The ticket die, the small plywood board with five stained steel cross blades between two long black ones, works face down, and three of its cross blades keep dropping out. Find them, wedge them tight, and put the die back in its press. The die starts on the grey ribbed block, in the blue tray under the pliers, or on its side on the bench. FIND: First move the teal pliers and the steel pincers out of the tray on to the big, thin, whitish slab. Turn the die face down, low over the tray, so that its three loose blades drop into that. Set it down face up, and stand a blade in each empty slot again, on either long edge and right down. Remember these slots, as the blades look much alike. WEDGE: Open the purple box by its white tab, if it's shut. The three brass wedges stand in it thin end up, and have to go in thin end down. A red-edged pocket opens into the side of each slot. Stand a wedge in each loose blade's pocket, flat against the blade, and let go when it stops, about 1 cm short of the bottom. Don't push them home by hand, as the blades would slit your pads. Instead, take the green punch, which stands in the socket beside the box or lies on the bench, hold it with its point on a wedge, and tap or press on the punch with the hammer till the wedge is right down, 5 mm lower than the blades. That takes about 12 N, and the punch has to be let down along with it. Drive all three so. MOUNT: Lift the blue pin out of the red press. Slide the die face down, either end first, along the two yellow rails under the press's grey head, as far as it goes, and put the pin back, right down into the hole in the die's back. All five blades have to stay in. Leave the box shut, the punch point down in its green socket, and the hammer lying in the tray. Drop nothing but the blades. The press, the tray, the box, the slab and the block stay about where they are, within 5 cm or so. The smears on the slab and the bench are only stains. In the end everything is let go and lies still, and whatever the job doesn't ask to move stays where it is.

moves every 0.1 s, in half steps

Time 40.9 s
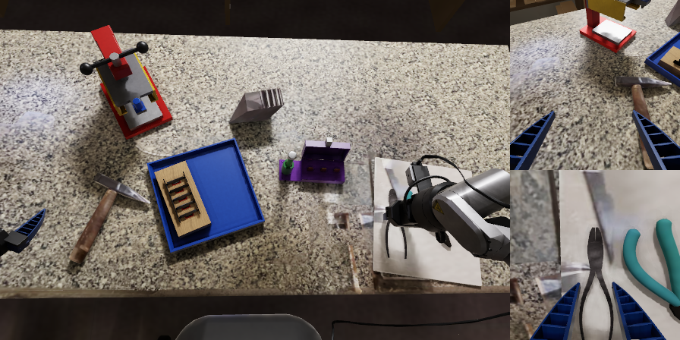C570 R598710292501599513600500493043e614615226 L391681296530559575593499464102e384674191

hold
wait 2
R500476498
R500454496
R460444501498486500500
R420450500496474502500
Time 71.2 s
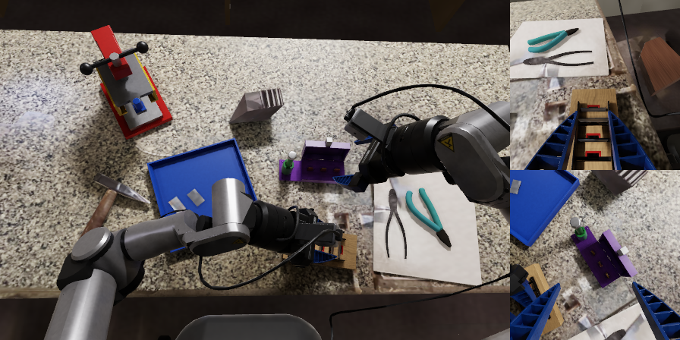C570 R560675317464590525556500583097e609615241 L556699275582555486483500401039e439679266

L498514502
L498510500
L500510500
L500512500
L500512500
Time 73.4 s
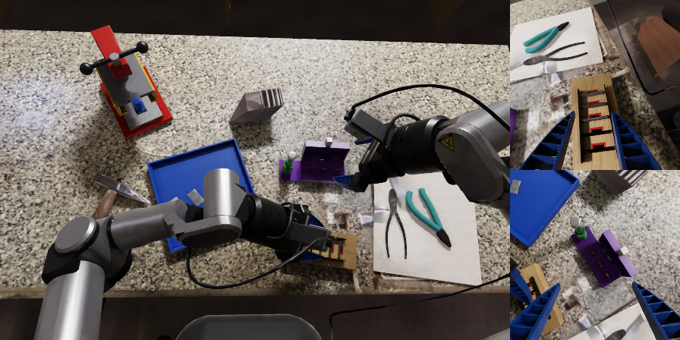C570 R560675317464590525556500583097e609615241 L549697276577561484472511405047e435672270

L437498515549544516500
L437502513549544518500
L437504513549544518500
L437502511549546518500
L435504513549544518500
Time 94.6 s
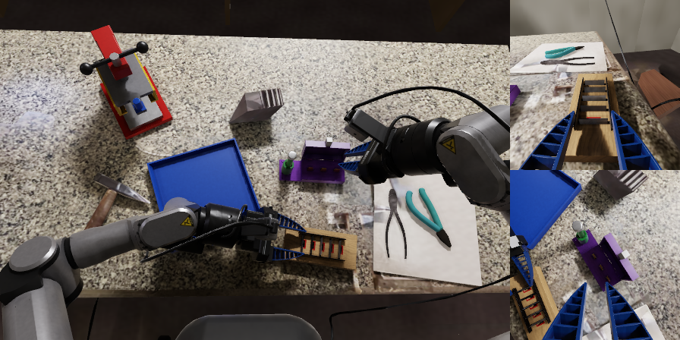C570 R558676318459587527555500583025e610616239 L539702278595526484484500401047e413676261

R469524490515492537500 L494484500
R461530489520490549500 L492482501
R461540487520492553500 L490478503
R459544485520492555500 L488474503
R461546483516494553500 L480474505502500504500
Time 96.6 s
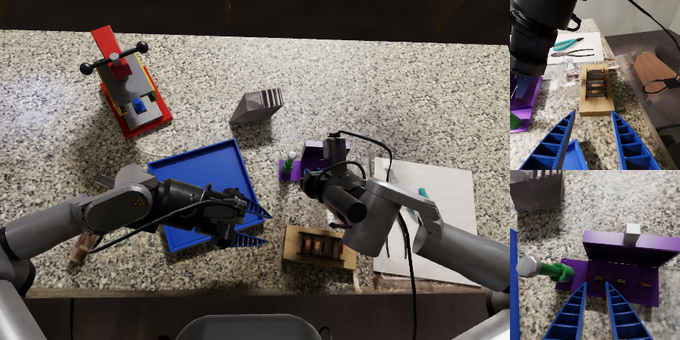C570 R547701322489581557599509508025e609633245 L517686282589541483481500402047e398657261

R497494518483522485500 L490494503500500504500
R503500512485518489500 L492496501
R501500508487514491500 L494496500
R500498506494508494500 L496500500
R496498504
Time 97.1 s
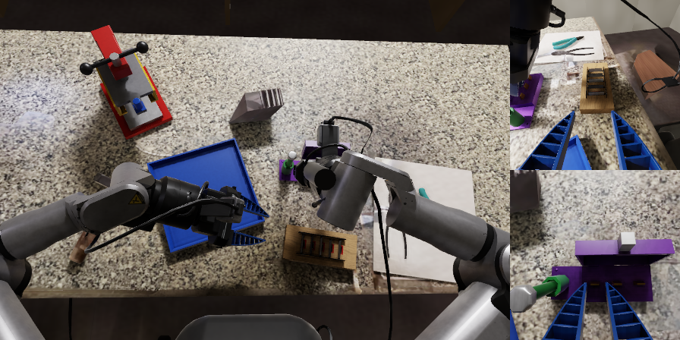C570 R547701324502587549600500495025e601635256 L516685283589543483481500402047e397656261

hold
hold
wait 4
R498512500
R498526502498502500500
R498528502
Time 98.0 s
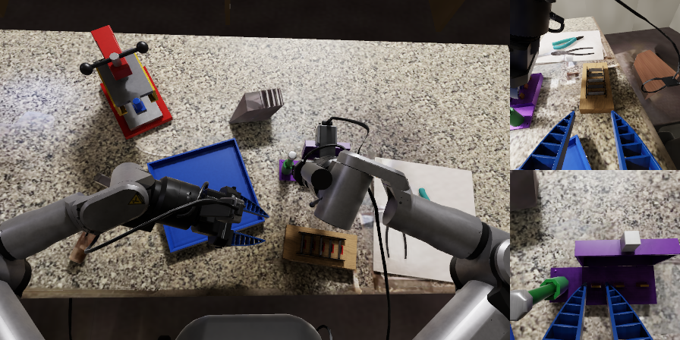C570 R547704324503588548600500494025e600636257 L516685283589543483481500402047e397656261

R498524502
R500512502
R500506498
hold
hold
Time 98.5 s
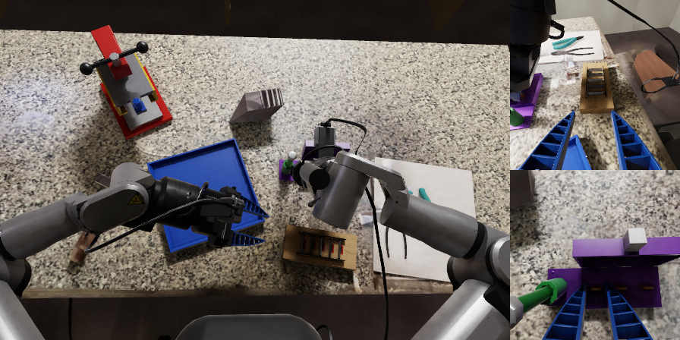C570 R547706325503588548600500494025e600637257 L516685283589543483481500402047e397656261

R500502500500498502485 L500500500500500500478
R500502500500498502485 L500500500500500500478
R502500500500500500491 L500500500500500500487
hold
hold
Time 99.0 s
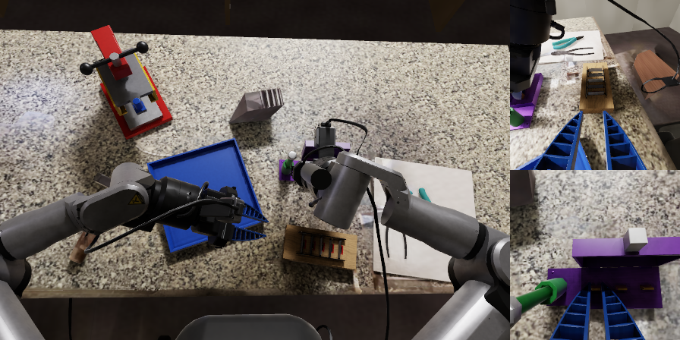C570 R547706325502588548600501494013e600636257 L516685283589543483481500402026e397656261

hold
R500500500500500500505
R500484500 L500496502506500496500
R500468500 L500494504510500493500
R496452498496500506500 L503490508513498487500
R493448492493502513500 L503486510519498483500
R487450483482506531500 L503484512523498480500
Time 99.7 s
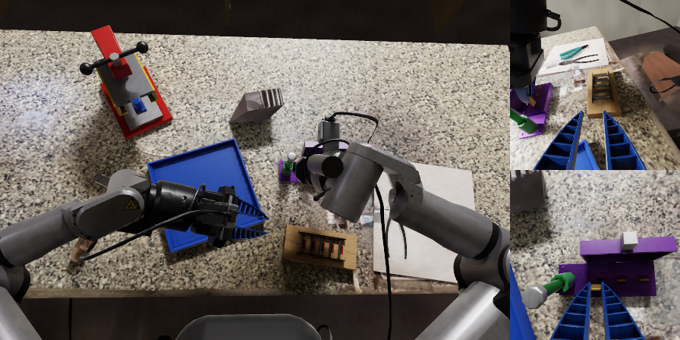C570 R545698321495591542599508494013e602633256 L516683284593535488482515403026e395660257

R482456473471506548500 L505480514526496476500
R484458473468510556500 L505478514528496474500
R486460469466512557500 L505480514528496474500
R484462469464512557500e520526474 L505478514526496472500
R484462469464512559500e515538481 L505478514526498472500
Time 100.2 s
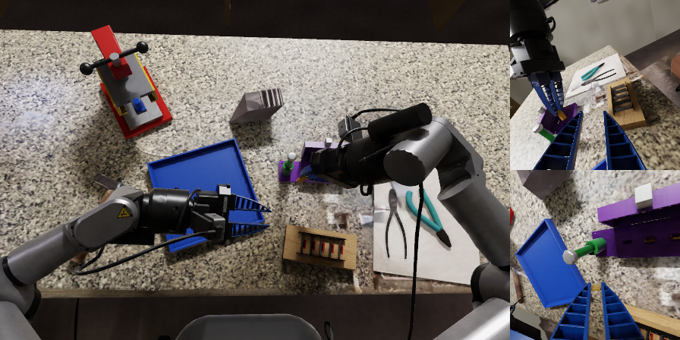C570 R538687312451586515583551478013e607634248 L517678287599515497491544411026e396672250

R479464465464510559500 L503478518526496472500
R481466465462510557500 L503478518526496472500
R481468465462508557500 L501480516526496474500
R481468465462508559500 L501480516524496474500
R479468463462510557500 L501482514520498478500e544552475
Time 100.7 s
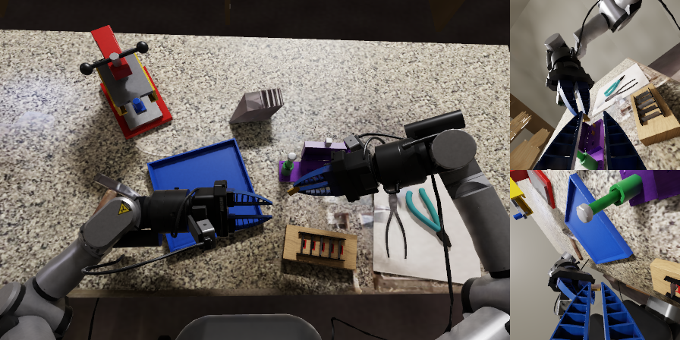C570 R531676302413550495546575452013e609645244 L518673290600492500505566425026e404687243

R481470463462510555500 L501486512517498481500
R484476469469506546500e498568474 L501488512513496485500
R488482475473506540500e494566474 L501490510509498489500
R491482483482504529500 L500492506507498491500
R495492488489502517500 L500494506504498494500
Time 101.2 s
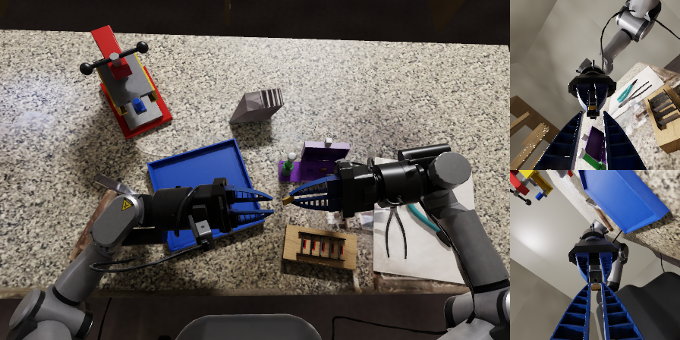C570 R528670295402515492517573433013e609657239 L519670292598482500513573432026e411694240

R496494494495502508500
hold
hold
hold
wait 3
L514494499
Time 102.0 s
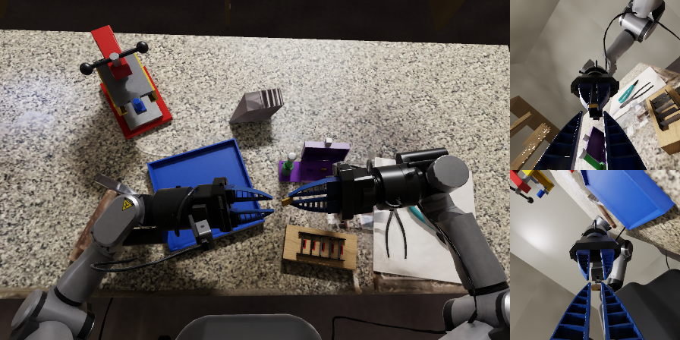C570 R527670294401513492515572432013e609658238 L519670293598481500514572432026e412694240

L530490500
L532492496
L526494496
L514498497
L506500498
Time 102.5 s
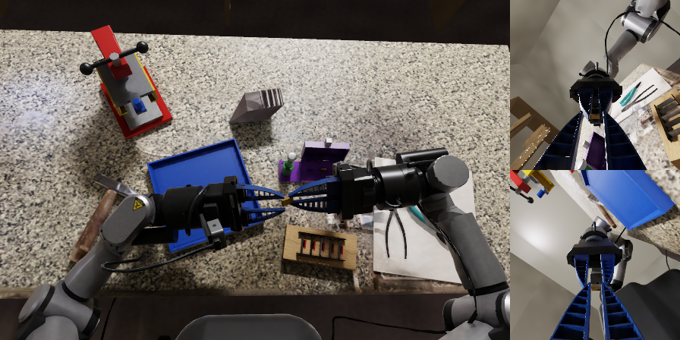C570 R527670294401513492514572432013e609658238 L524668293598481500514572432026e414694242

hold
hold
L502500498500502500482
L502500498500502500482
L502500500500500500490
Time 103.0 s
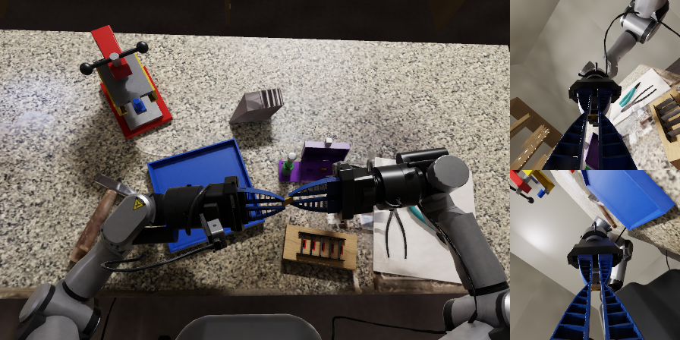C570 R527670294401513492514572432013e609658238 L524668292598481500514572432013e414694242

hold
hold
hold
L500500500500500500505
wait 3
R500500500500500500514
R500500500500500500511
R500500500500500500507
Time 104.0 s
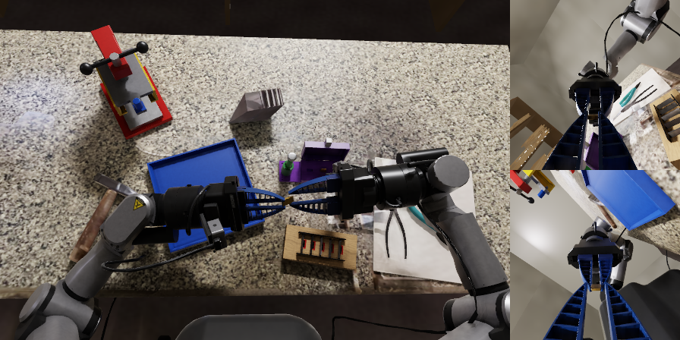C570 R527670295401513493514572432023e609658238 L524668293598481500514572432013e414694243

hold
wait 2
R522500502502498498500
R542500505504498496500
R544514525516496475500 L506506496495500510500
R537532537527492454500 L510514493490502523500
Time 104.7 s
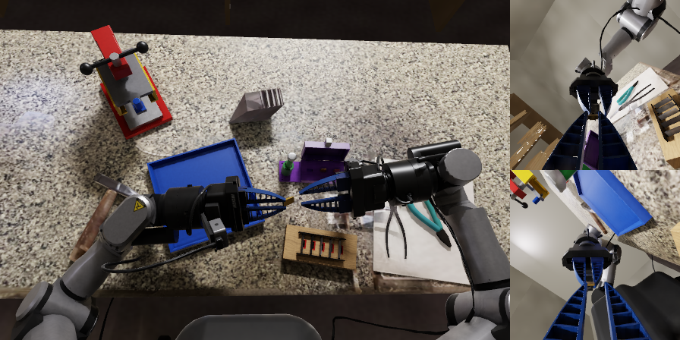C570 R534674296404526490526573437023e609654241 L525669292599486500510570430013e412690245

R533532544532490446500 L515520485487504539500
R531534544534488443500 L521526482482506549500
R529534544534486443500 L522528476480508556500
R529534544534486443500 L522532478478506560500
R529534542534486443500 L524534478478502560500
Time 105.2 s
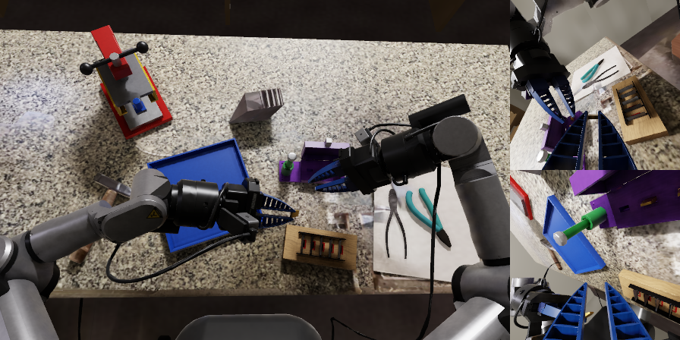C570 R543685307432573496569562463023e606643250 L530677288595531495479549415013e406664263

R527532542534486443500 L526536476478500560500e551396568
R525534542534486443500 L528538472476492558500e568416557
R525534542534486443500e487488517 L532538472476484554500
R525534540534486443500e485496517 L530540470476480552500
R519534537532484446500 L530540472478478550500
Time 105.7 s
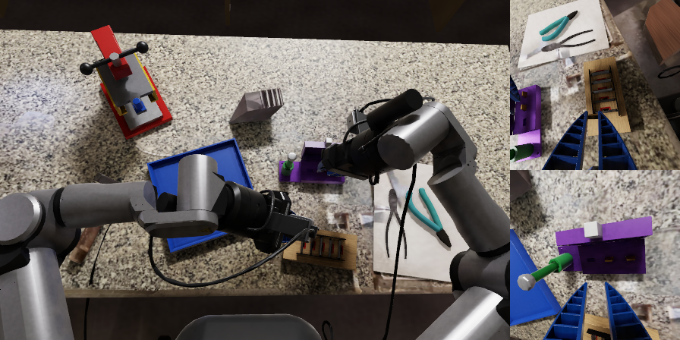C570 R553696318478596517596525485023e603638254 L537688280569571492476512404013e423644276

R516530529527486456500 L526538476483482539500
R510526525521488464500 L521538480486486531500
R507518518514492475500 L510534493493490517500
R501510508509494483500 L504526498
R500502504503498492500 L498516500
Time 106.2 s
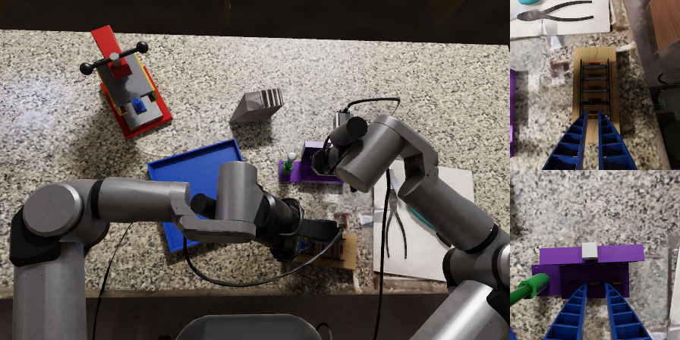C570 R556701323501595530600501494023e600638257 L540696278557582491484501401013e436639279

R496500502 L500506498e502514500
R496498502 Le502510500
hold
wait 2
R498502500 L500502502
R498506500 L500504502
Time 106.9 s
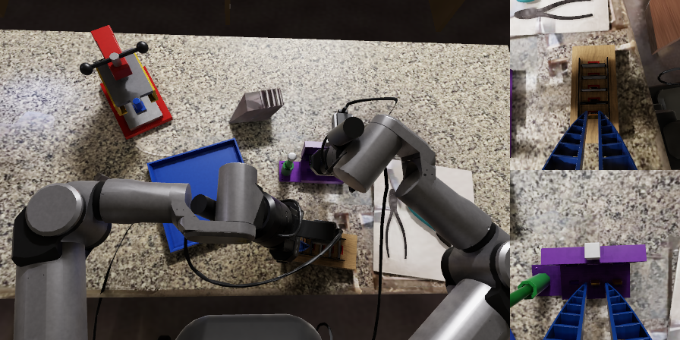C570 R556701323501595530600501494023e600638258 L540697277556582491484501401013e436641279

R498508500502498500500 L500506500
R498508500 L500506500
R500508498 L500508500
R502508500500498500500 L500508500
R502506500 L500506500
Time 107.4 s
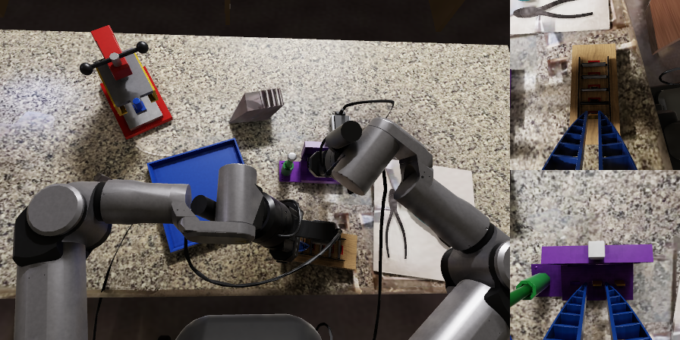C570 R555703323500595530600501496023e600639257 L540698277557582491484501401013e436641279

R502506500 L500506500
R502508500 L500506500
R502508500 L498508500
R502508500 L500508500
R500508502 L500508500
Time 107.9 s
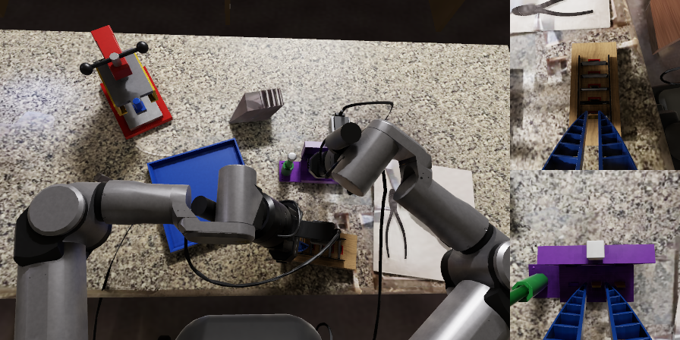C570 R555704323501595531600501496023e600639257 L540700278557582491484501401013e436642279

R500510502 L500506500
R500510500 L498506500
R500508500 L500508500
R500506500 L500510500
R500506502 L500510498
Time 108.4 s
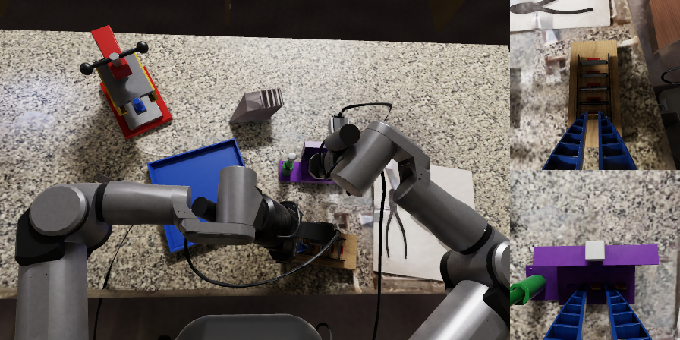C570 R555705323501595531600501496023e600640257 L540701278557582491484501401013e436643279

R500506502 L498508500
R500506500 L500506500
hold
hold
hold
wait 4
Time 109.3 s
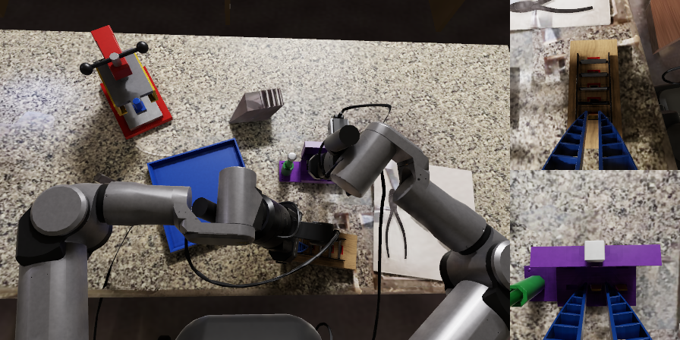C570 R555706323500595530600501496023e600640257 L540702278557582491484501401013e436643279

R500500500500500500485 L498502500498500500514
R500500500500500500485 L498502500498500500508
R500500500500500500492 L500500498498500500505
hold
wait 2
R500484500500500500505 L496478500
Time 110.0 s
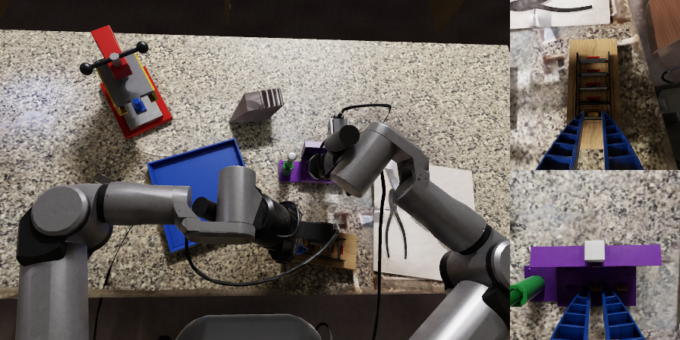C570 R555706323500595530600501496013e600640257 L540702277556582490484499401022e435644278

R500470500 L492460503
R498454502502500504500 L494448523487492489500
R498448504505500510500 L493448539472482480500
R490450505512502531500 L492460561460472471500
R484458507520506549500 L495466567455470467500
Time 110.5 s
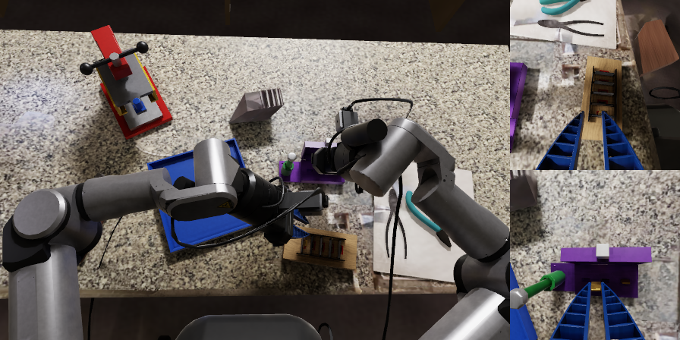C570 R552696324485592536598518496013e605637251 L539691285570569482494480402022e429647277

R494468502520510555500 L493474571451466467500
R492470501520508559500 L495470569451466465500
R496472500520508559500 L493472569451468465500e486570479
R498474500520510559500e534516411 L493472567451468467500e494568478
R496476498518510559500e522544422 L493472565449468468500
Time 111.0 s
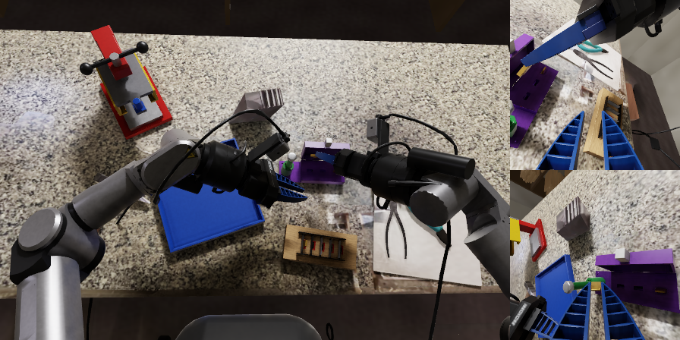C570 R547686325444563554575567501013e616639229 L537683302591536482508440421022e424663272

R494476498519510561500 L491472565449468468500
R494476500519510561500 L489474567452466469500
R494472502519510563500 L489472565452466469500
R492468505519510563500 L490472561452468469500
R490468505519508563500 L490476561452470471500
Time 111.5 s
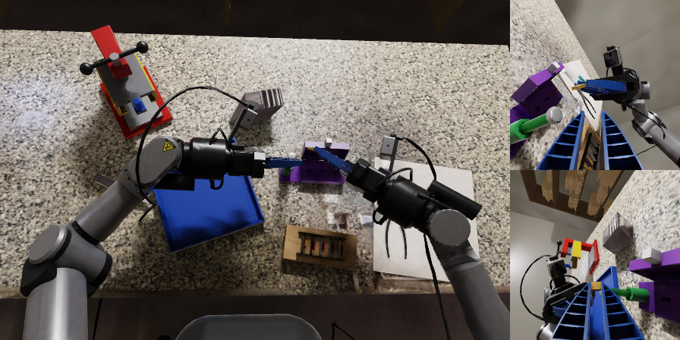C570 R544678325426515565530594513013e612666216 L535676318600506501505410457022e424674267

R490472503516506553500e422628478 L490480551460476477500
R494476502513506543500e423600488 L491482543468480480500
R498480504510504529500 L494486529479486486500
R498488504505502520500 L495490518485490491500
R500494502503502510500 L499492508494496494500
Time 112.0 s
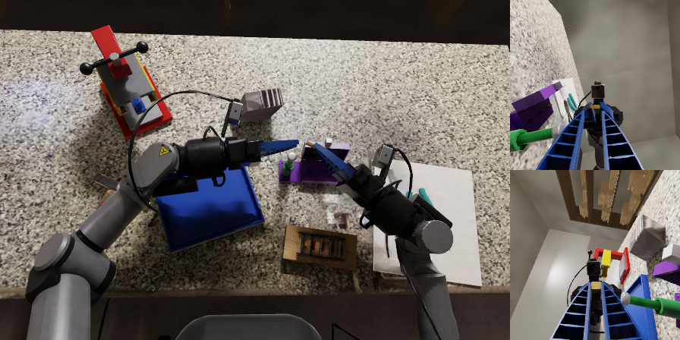C570 R542674326428488568503598521013e598686213 L534674326599494515498402478022e425678264

R500496500 L500496502
L500498500
hold
hold
L498496500
L498496500
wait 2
L514496503
L531494506
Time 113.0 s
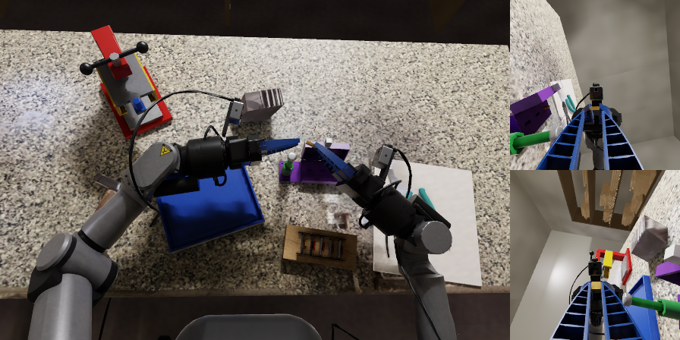C570 R542673326428487568502598521013e597687213 L535673327599493515497402479022e426678264

L534494503
L526498502
L514500501
L506502500
hold
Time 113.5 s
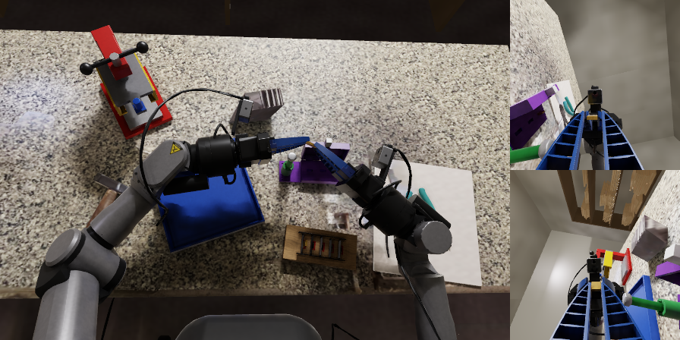C570 R542673326428487568502598521013e597687213 L539672328599493515496402479022e429678266

hold
hold
L502502500500500502486
L502500500500500502486
L500500500500500502492
hold
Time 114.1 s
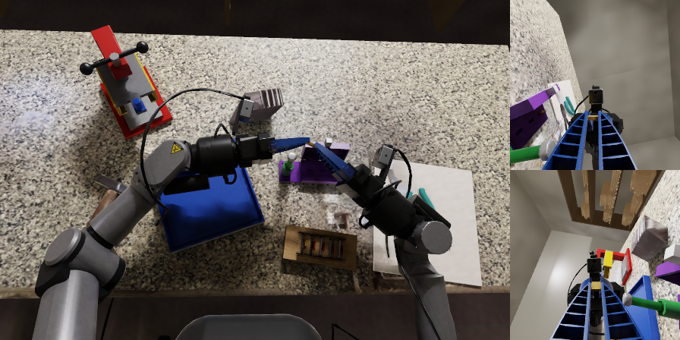C570 R542673326428487568502598521013e597687213 L540672327599494515497402479013e429677266

hold
hold
L500500500500500500505
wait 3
R500500500500500500514
R500500500500500500511
R500500500500500500507
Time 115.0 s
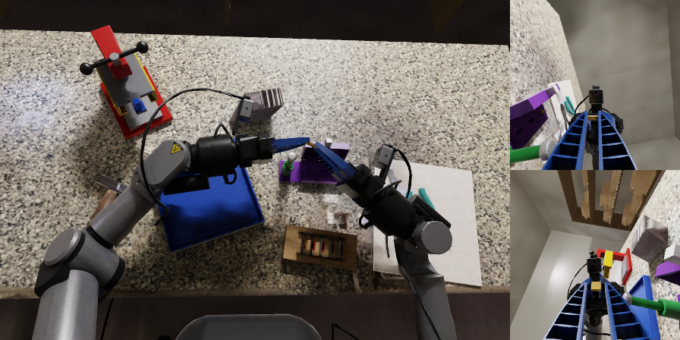C570 R542673326428487568502598521023e598686212 L540672327599494515497402479013e429677266

hold
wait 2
R511502489
R524504478500500498500
R531518482492498478500 L501506486510506505500
R531530490485496459500 L504510474519512513500
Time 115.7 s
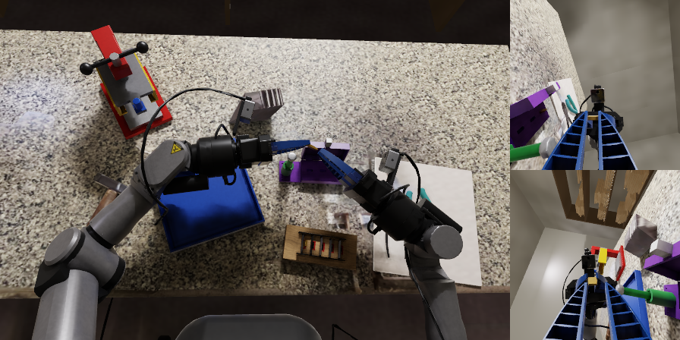C570 R546676323426496567511598517023e602681210 L540673325599496512499403474013e429676267

R528532496482496445500 L507518453534522522500
R524534500482494441500 L510522439544530529500
R520534499482492441500e554392532 L509526431549532533500
R520532503482494443500e539392539 L509526429553534534500
R518528501482492443500 L511528427553534534500
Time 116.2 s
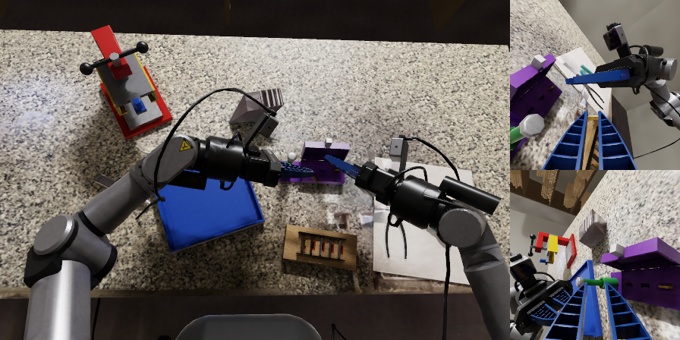C570 R553685322434544560557582502023e616655217 L542680310597523489511424436013e428667271

R520530501482492441500 L511526427553534534500
R522530502482492441500 L511528427553534534500
R522528502482492441500 L509526427553536534500e513454519
R522524504482492443500 L509526427551536534500e521454516
R519520507484492445500 L511524427551534532500
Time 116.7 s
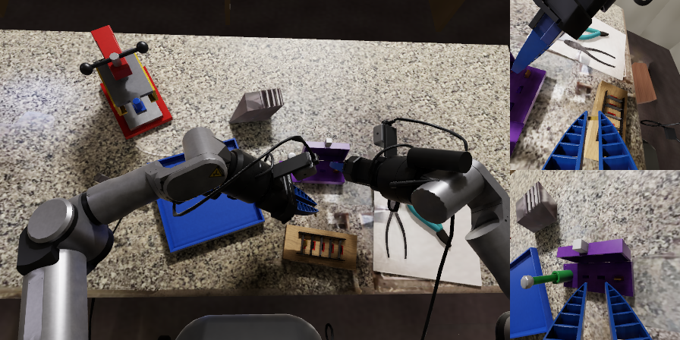C570 R559694322461580546588547495023e616638231 L544687294581555481506460409013e430656276

R513520509484492449500 L511526427551534532500
R511518507484492451500 L509528429551536532500
R509514507487494459500 L508526439544530527500
R504510506490496469500 L506526449536524523500
R502508504492498478500 L502528472519514515500
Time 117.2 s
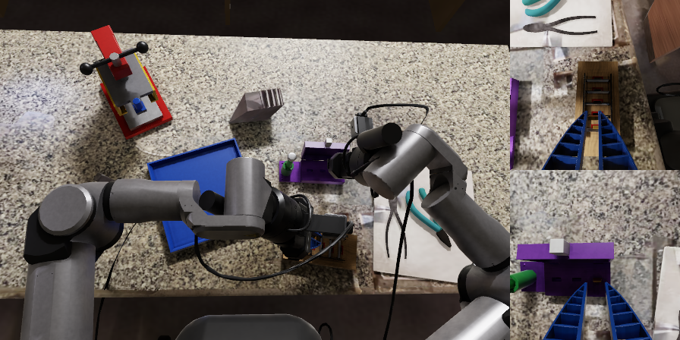C570 R564701322496595532600505496023e606640250 L546694277559580490485499401013e440643279

R500504504495498486500 L501528488506506504500
R500502504500500494500 L498520500
L498510498
hold
hold
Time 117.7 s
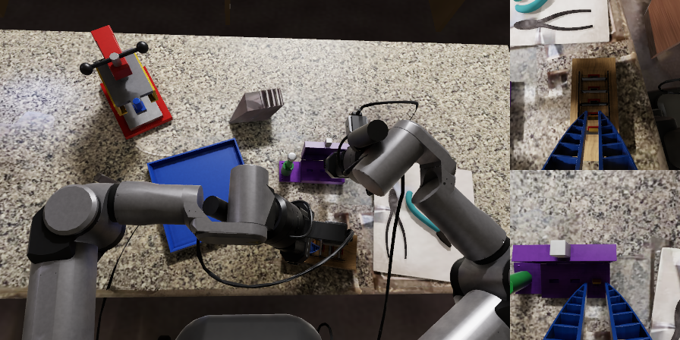C570 R564701322500595531600501497023e604640253 L546697276558581490484500401013e441644279

hold
R502502502 L500502500
R502504502 L500506500
R502506500498502498500 L500506500
R500508500 L500508500
R498508502 L500506500
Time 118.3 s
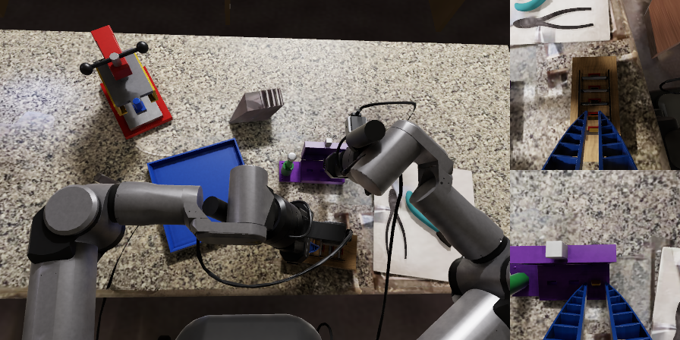C570 R564702323501595530600500496023e604641253 L546698277558581491484500401013e440644279

R498504502 L500506498
R498506502 L500506498
R498506502 L500506498
R500508500 L500506498
R500508500 L500506498
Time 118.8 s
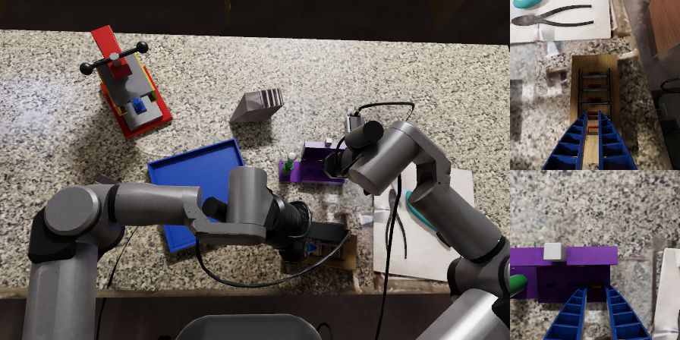C570 R564704323501595531600500496023e603641253 L546699277558581491484500401013e440645279

R500510500 L502508498
R498510500 L502508498
R498506500 L500506498
R500504500 L500504500
R500504502 L500506500
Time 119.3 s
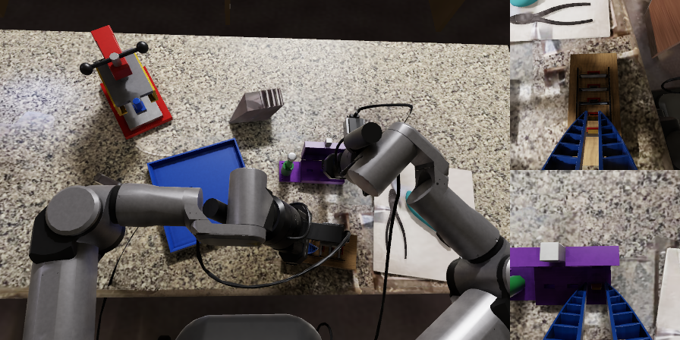C570 R564705323501595531600500496023e603642253 L546701277558581491484500401013e440645278

R500506502 L500508500
R498506500 L500510500
R498504500 L500506500
hold
hold
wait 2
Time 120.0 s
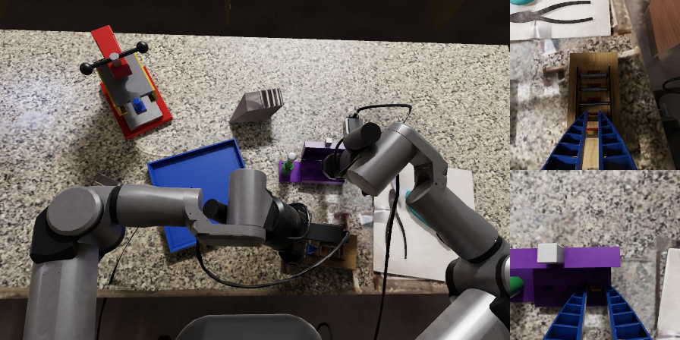C570 R564706323501595530600500496023e603642253 L546702277558581491484500401013e440646278

R500500500500500500485 L500502500500500502514
R500500500500500500485 L500502500500500502508
R500500500500500500492
hold
hold
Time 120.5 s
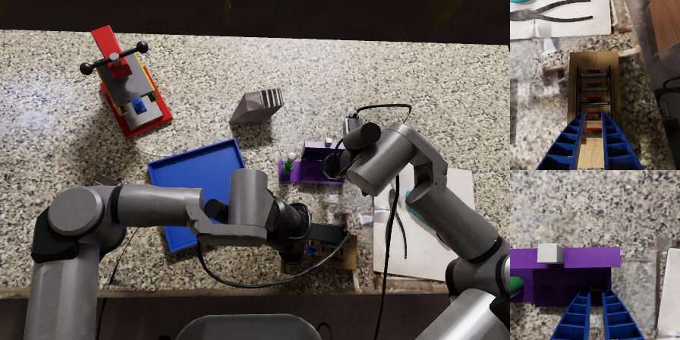C570 R564706323501595530600500496013e603642253 L546702277558581491484500401022e440646278

hold
R500500500500500500506
R500486500 L496482500
R500470500 L492464501
R498454500504500504500 L491448519489494489500
R496446502507500510500 L490446533476488480500
R486448503516496529500 L488456555464478471500
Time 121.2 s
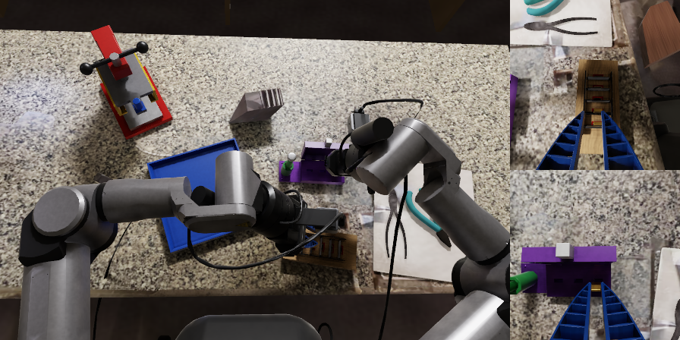C570 R562697323494594534600507497013e606639250 L544693280565574484488490401022e435647278

R480454501523494546500 L490462561457474465500
R486460495526494554500 L487468567455472465500
R485462493526494556500 L487466565455474465500
R489464493526498556500 L487466567453474463500
R489466493526500556500 L487468567453472463500e492570475
